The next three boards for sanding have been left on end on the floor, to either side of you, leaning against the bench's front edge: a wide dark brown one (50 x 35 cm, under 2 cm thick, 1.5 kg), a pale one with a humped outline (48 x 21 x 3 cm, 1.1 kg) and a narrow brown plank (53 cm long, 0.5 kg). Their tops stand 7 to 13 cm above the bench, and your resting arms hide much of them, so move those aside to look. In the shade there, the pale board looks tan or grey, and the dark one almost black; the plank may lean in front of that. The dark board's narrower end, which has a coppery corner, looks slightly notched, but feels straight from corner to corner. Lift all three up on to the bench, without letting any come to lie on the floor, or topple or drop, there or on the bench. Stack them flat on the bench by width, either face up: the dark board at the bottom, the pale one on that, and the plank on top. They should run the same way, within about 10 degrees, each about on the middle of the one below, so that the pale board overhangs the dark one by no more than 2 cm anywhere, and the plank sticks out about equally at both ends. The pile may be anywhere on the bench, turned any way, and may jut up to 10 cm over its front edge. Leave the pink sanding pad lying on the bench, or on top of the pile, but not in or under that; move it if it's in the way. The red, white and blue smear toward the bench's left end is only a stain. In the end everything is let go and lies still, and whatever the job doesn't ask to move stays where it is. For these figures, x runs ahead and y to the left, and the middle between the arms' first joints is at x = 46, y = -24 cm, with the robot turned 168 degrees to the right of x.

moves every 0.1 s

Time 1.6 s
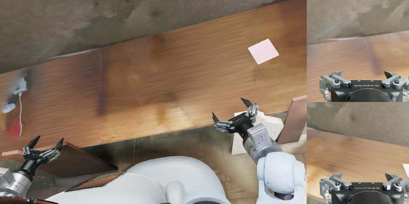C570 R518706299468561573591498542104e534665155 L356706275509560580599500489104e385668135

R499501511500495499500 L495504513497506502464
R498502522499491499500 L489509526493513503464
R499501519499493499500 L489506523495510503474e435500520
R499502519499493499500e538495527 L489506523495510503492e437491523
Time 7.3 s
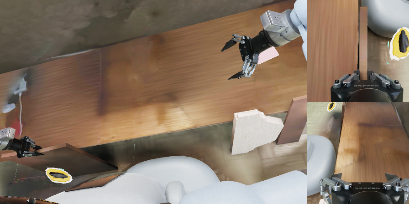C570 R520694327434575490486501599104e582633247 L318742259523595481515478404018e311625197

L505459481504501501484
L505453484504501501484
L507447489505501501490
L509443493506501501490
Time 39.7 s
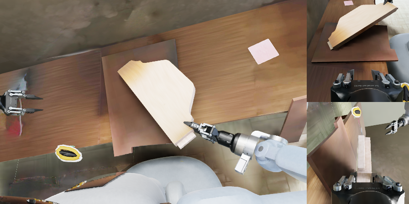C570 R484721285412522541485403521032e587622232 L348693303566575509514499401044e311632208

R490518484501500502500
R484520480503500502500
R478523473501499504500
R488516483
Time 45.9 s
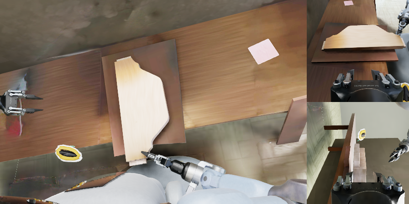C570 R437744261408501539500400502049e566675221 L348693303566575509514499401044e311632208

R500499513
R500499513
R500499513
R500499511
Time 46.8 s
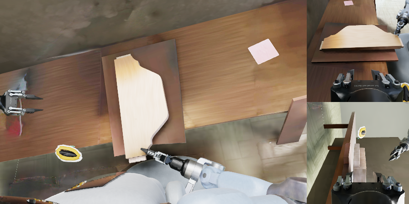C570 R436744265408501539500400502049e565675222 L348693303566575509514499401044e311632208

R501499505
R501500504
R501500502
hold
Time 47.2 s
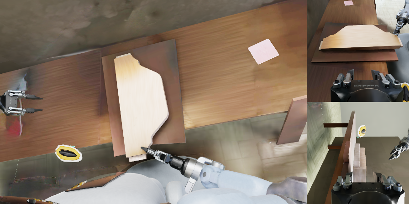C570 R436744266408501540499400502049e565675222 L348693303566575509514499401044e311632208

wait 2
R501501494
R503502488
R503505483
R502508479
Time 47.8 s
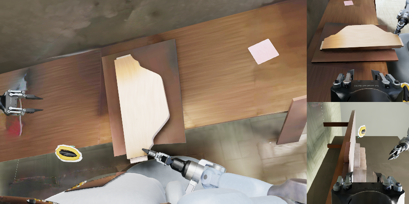C570 R438745263409501541500400500049e565675221 L348693303566575509514499401044e311632208

R501511481
R500512484
R501513486
R501514485
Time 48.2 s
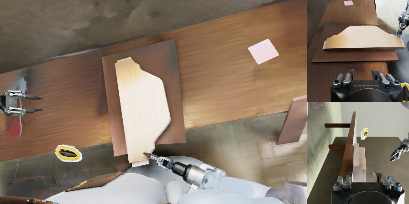C570 R438749260409500541500400500049e564677219 L348693303566575509514499401044e311632208

R502510477
R503507472
R505507472
R505507477
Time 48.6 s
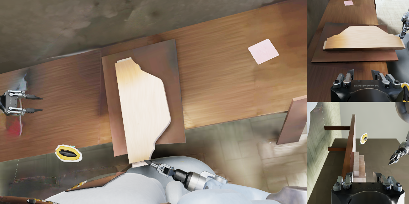C570 R439749252409499541501400500049e564677216 L348693303566575509514499401044e311632208

R504507481
R504507483
R504506485
R504506486
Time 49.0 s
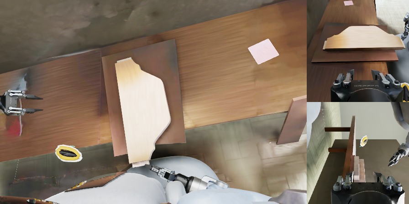C570 R439749248409499541501400500049e564676215 L348693303566575509514499401044e311632208

R503506487
R502506488
R502506488
R503506488
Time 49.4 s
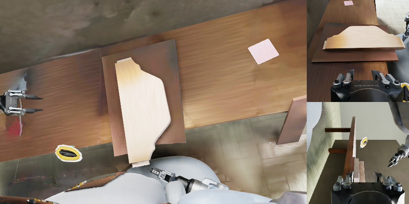C570 R440749246409499541501400500049e564676214 L348693303566575509514499401044e311632208

R502506490
R502506492
R502506493
R502506493
R502506494
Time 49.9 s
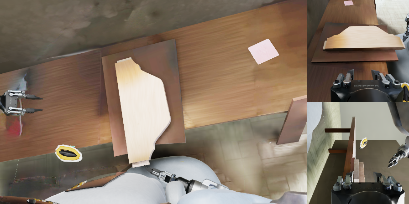C570 R440749245409499541501400500049e564676214 L348693303566575509514499401044e311632208

R502506494
R501506495
R501504497
R500502499
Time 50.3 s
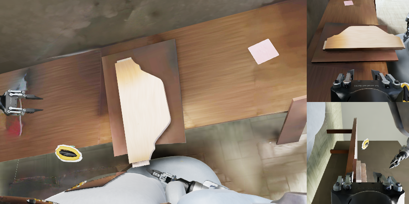C570 R440750244408501540500400501049e565676214 L348693303566575509514499401044e311632208

hold
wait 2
R498494500500496500500
R496488501500493500500
R495482504500494501500
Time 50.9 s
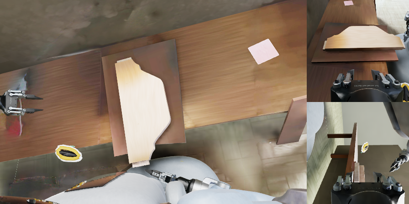C570 R439748244406501534499400502049e566674216 L348693303566575509514499401044e311632208

R493480502500496501500
R494487505
R496494511
R497499522501502500500
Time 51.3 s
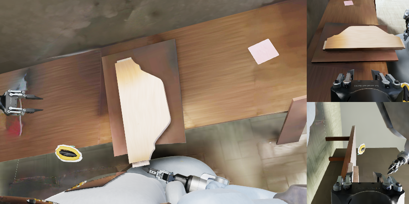C570 R438744246405501532500400502049e568673219 L348693303566575509514499401044e311632208

R496499531501503500500
R495498532501503500500
R496499527
R497498524501503501500
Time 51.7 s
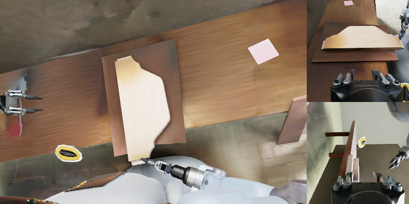C570 R436745255406501534499400503049e567674221 L348693303566575509514499401044e311632208

R498498519501503501500
R498498516
R499498516
R499498518501503500500
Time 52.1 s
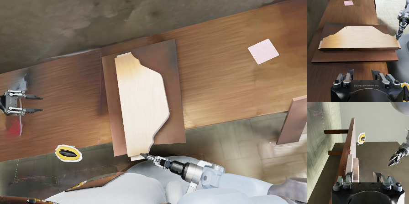C570 R435744259406501535500400503049e566675222 L348693303566575509514499401044e311632208

R499498516e498502497
R499498512
R499498511
R499498511
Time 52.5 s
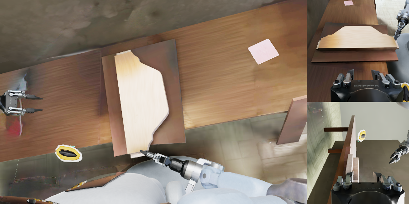C570 R435745262407501536500400503049e565675221 L348693303566575509514499401044e311632208

R499498513
R500498513
R500498510
R501499508
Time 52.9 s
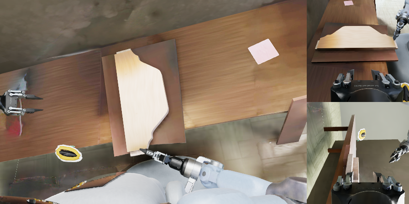C570 R435744264407501537500400503049e565675222 L348693303566575509514499401044e311632208

R500498507
R500498507
R501498507
R501498507
R500498505
R500499504
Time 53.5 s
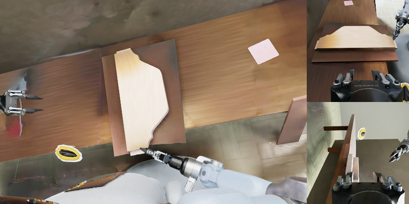C570 R435744265407501537500400502049e565675222 L348693303566575509514499401044e311632208

R500499504
R500499502
hold
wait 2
R508500488
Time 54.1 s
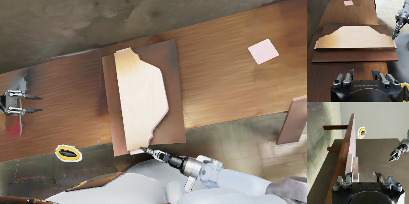C570 R435744266407500538500400501049e566674222 L348693303566575509514499401044e311632208

R515500476
R529489483496503498500
R538475497492506498500
R537469511491506498500
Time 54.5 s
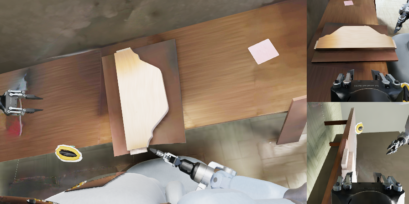C570 R449738264411505545498400508049e574664220 L348693303566575509514499401044e311632208

R530472515489505498500
R520480521488504497500
R511487523488502497500
R506489522490501498500
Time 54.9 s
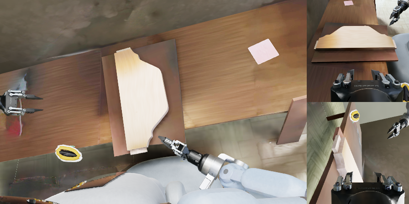C570 R457732273414516549495403523049e581651223 L348693303566575509514499401044e311632208

R506492525490502497500
R506494527488502497500e506482505
R505493527489501497500e505484504
R506494527489501497500
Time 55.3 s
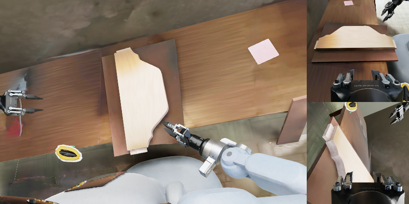C570 R462730287417529548492409541049e584643226 L348693303566575509514499401044e311632208

R506494528488502497500
R506494529489502497500
R505494528489501497500
R507495530489501496500
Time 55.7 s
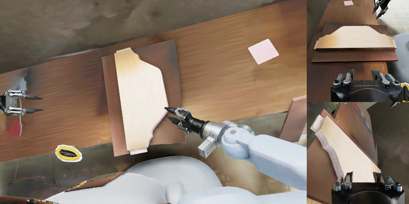C570 R465728300421541545491419558049e585638230 L348693303566575509514499401044e311632208

R506494529490501496500
R506494529489501497500
R507494531488502497500
R509495532490502496500
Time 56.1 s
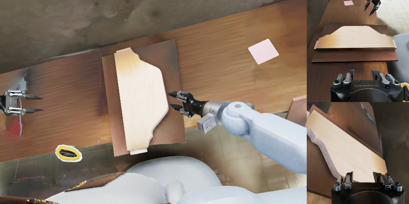C570 R469725312424552540489431571049e584637233 L348693303566575509514499401044e311632208

R512496529490502495500
R517498529488502495500
R515497526490502496500e496511505
R523499521491502495500e498506503
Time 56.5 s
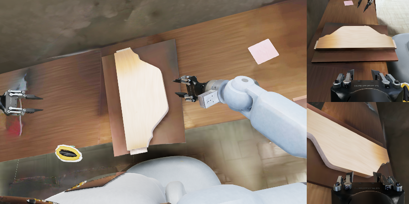C570 R475724323429563532488444582049e583640236 L348693303566575509514499401044e311632208

R530501514489501494500
R533501514490501494500
R534500513491502494500
R537503509490501494500
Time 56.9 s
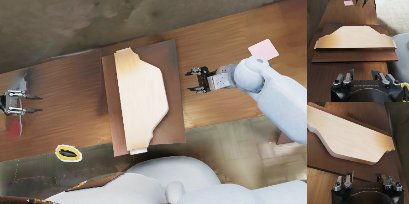C570 R488723327435572523486459590049e583639238 L348693303566575509514499401044e311632208

R538502510489501494500
R524502507494501496500
R523501507494501496500
R531503504490500494500
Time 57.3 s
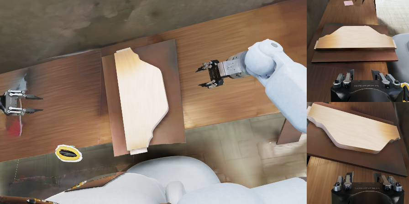C570 R499723329440579513484472595049e582640241 L348693303566575509514499401044e311632208

R538502511490502493500
R523502507494501496500
R523503505493501496500e494510507
R531505503490501495500e492512512
